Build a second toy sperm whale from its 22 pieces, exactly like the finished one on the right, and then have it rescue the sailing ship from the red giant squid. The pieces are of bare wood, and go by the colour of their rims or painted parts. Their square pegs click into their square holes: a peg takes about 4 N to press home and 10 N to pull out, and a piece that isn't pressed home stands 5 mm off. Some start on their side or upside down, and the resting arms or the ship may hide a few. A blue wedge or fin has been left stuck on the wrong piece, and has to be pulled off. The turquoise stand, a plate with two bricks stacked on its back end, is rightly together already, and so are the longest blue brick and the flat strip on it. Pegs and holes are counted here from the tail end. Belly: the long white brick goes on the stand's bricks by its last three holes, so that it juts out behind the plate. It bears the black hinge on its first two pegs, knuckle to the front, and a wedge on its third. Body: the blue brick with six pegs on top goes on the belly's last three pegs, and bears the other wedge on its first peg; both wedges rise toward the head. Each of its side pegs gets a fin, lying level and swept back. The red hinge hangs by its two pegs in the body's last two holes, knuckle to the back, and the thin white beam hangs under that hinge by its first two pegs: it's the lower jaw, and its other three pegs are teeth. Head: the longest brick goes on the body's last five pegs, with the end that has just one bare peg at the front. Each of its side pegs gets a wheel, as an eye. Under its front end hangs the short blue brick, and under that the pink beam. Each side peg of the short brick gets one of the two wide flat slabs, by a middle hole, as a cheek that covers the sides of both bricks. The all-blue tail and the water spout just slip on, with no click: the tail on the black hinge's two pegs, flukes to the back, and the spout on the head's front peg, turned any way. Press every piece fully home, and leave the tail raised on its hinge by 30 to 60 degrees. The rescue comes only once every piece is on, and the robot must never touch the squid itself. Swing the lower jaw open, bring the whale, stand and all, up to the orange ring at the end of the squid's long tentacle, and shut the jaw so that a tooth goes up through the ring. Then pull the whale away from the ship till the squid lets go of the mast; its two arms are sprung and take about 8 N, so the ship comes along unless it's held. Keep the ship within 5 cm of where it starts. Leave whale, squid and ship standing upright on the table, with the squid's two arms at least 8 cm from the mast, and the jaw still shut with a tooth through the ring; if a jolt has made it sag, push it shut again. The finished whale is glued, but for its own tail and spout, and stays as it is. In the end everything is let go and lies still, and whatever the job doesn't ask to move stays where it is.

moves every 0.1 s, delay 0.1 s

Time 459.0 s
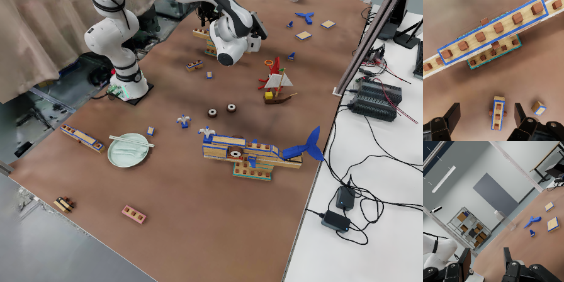C555 R552646533547500588562571467048e431567474 L493675564497600503564504423074e505570675

R490507501495500501534 L527501528498497499500
R481513502490499503534 L528501527497497498500
R472518503486498505534 L532501530497497498500
R474512503488498504521 L525500523497498499500
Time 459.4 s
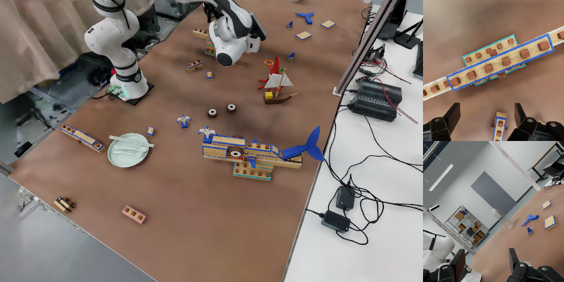C555 R549651533547506588561570463079e429566475 L502676574497600504567505426074e508564683

R471510504486497505507 L526499524497497499500
R468512504485497506500 L528498525496497499500
R464515505483497507500 L533499529496497498500
R471510504487498506500 L526499522496498498500
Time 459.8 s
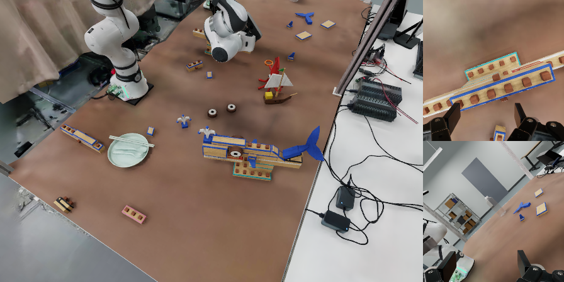C555 R542655534545519587560566455082e424563478 L510676583497600503570504429074e512561690

R469510504487498507500 L526501524497498499500
R468512503486497507500 L527503525497497499500
R465515503484497508500 L532506528497497498500
R460518504482497509500 L525504520496498498500
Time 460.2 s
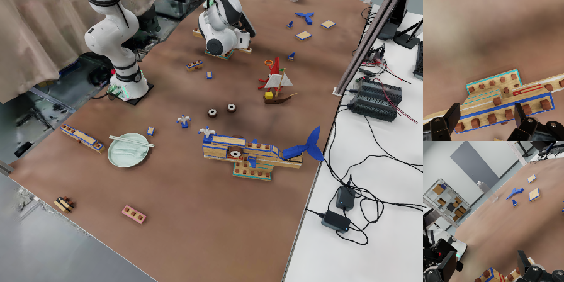C555 R535661535541532585558563448082e418560483 L518678591497600504573505432074e514559696

R455520505480497510500 L515501511496499499500
R461514504483498508500 L506498503496501499500
R460514503482498508500 L502497497496502498500
R458516502480498508500 L502498495496502498500
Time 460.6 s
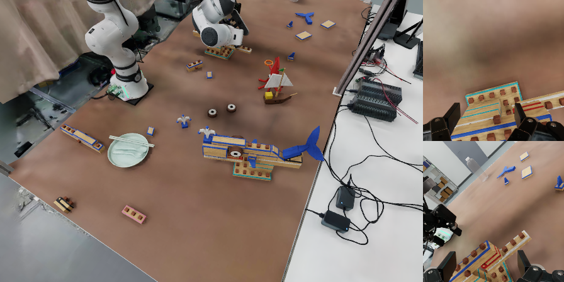C555 R525668536536549579555557439082e411557489 L520678594497600503574504433074e516558699

R464513501483499507500 L502498494497502498500
R462514502482499508500 L501498496498501499500
R459516502481498508500 L500498498
R465513501484498507500
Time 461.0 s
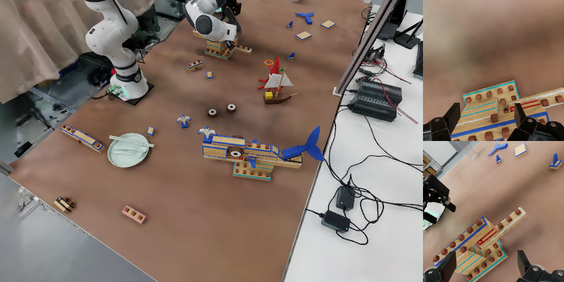C555 R514675537530565570553549431082e405556494 L520678593498600501573502432074e516558699

R463514501483498507500
R461515501481499507500
R467512500484499506500
R463510502482499507500
